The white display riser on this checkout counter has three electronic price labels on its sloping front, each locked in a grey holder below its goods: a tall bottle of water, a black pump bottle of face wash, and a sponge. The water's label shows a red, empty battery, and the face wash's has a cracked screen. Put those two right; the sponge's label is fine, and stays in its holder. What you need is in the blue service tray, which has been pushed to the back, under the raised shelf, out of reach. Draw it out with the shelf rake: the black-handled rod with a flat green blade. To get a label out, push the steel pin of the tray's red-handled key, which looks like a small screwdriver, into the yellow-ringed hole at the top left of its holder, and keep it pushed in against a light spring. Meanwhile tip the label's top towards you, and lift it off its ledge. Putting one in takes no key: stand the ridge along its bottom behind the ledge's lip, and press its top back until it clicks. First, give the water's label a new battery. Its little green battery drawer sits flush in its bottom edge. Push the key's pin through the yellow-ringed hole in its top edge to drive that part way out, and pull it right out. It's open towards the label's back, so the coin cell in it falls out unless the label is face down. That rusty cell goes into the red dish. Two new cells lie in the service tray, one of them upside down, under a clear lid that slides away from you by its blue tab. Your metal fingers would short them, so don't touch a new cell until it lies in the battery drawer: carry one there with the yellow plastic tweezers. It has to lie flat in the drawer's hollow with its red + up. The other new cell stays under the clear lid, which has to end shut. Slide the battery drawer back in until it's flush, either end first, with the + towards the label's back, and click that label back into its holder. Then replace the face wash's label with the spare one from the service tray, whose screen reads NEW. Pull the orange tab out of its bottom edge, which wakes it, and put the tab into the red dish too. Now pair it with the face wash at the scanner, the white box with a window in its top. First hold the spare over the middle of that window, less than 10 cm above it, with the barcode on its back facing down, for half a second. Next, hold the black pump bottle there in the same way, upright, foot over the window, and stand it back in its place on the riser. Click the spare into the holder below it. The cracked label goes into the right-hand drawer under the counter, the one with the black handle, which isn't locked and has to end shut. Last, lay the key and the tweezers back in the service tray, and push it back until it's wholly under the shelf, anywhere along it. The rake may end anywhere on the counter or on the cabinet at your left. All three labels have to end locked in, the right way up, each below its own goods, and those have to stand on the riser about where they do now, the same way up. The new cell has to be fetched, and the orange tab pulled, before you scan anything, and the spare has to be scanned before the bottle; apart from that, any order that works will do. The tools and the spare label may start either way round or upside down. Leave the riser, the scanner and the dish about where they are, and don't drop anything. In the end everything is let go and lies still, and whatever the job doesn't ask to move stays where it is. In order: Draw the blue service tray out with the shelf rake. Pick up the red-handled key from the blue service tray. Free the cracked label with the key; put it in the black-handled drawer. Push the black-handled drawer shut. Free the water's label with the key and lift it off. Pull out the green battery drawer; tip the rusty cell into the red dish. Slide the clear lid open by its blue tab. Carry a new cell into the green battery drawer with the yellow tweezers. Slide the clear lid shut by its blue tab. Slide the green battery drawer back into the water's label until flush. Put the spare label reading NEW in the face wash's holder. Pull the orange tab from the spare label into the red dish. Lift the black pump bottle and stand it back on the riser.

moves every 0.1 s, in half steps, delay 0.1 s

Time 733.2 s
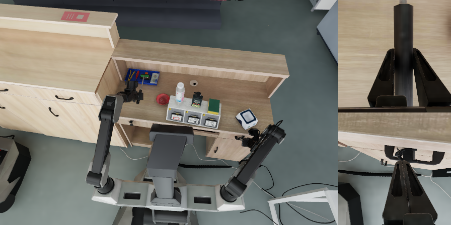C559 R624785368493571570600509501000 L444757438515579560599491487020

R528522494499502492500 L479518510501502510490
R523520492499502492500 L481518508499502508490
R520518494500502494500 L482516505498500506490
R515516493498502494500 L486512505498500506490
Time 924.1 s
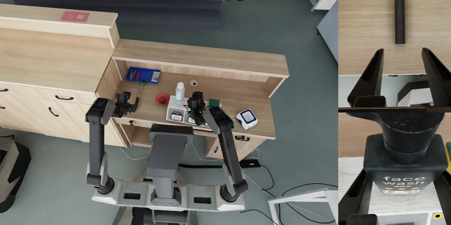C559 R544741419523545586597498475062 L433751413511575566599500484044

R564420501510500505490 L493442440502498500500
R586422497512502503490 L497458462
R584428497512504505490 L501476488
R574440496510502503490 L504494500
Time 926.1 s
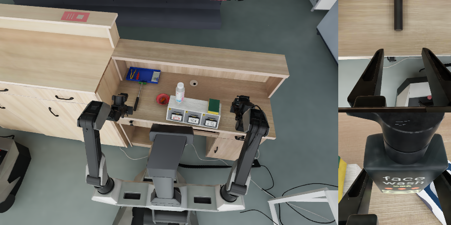C559 R609737406520546586597501477062 L432744406510574566599500485044

R571500482506504498490
R567500482506504498490
R547496488506502498490
R539494491506502496490
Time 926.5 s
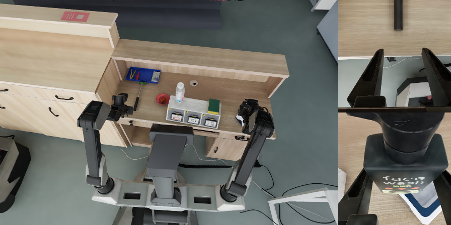C559 R620740402522546586597501475062 L432744406510574566599500485044

R532490495506500496490
R532490495
R528488496506500498490
R524484500506500498490
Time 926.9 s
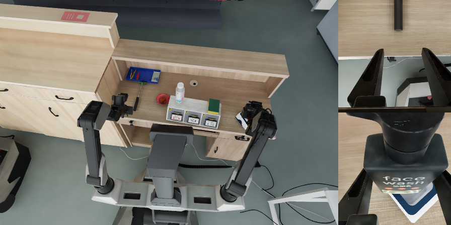C559 R625742400522545586597501475062 L432744406510574566599500485044

R520484500506500498490
R518482503506500496490
R518484501506500496490
R518482503508500495490
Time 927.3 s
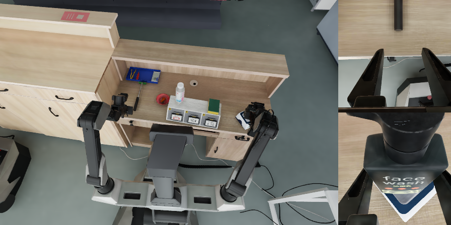C559 R627743399522546586597501475062 L432744406510574566599500485044

R512482503508500495490
R506482505506500498490
R502482506
R502482506
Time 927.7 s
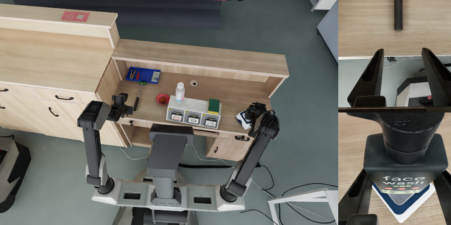C559 R629743398522545587597501475062 L432744406510574566599500485044

R503480508506500498490
R503480508506500498490
R502480506506500496490
R500484504
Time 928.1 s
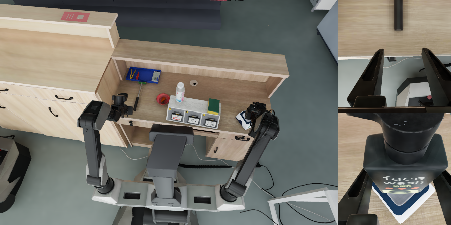C559 R629742399523543587597500475062 L432744406510574566599500485044

R500490502
hold
hold
hold
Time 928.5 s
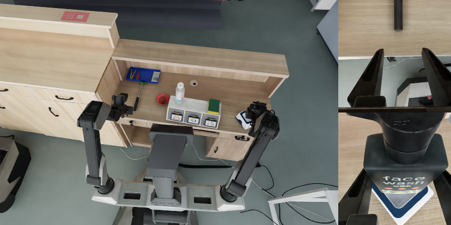C559 R629740399523542588597500475062 L432744406510574566599500485044

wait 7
R475492510498500502490
R451484520
R426476530
R418474533500496502490
R430480526
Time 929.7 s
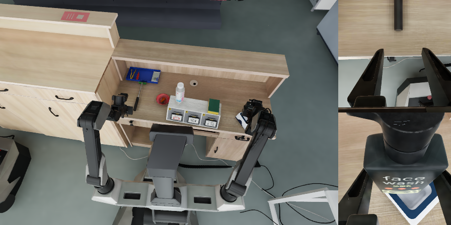C559 R620738403524543587596500473062 L432744406510574566599500485044

R430480524
R428478526
R430478524
R428476524
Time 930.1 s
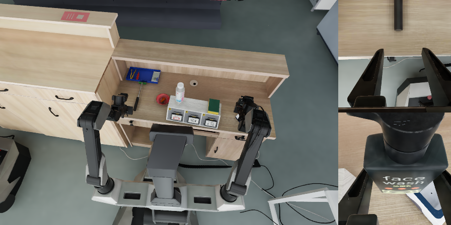C559 R608734407523544587596500474062 L432744406510574566599500485044

R428476522
R430480522
R427480520502494502490
R425480520
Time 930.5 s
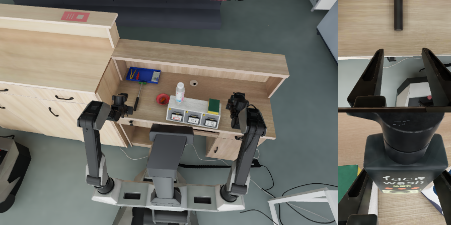C559 R596731410523544587597501474062 L432744406510574566599500485044

R429482518
R425482518
R423486516
R427488516
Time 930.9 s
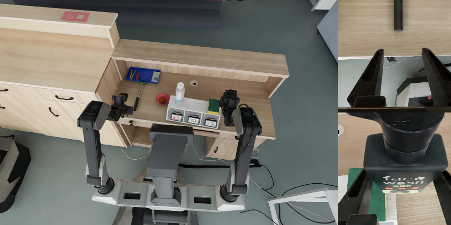C559 R584728413523543587597501474062 L432744406510574566599500485044

R425490514502496502490
R423494514
R425500512
R423510512
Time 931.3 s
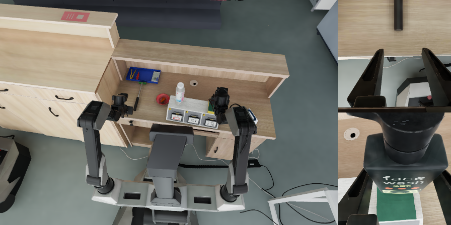C559 R571726416522542588597502475062 L432744406510574566599500485044

R423516512500498500490
R427520512
R427530510
R427536510496500498490
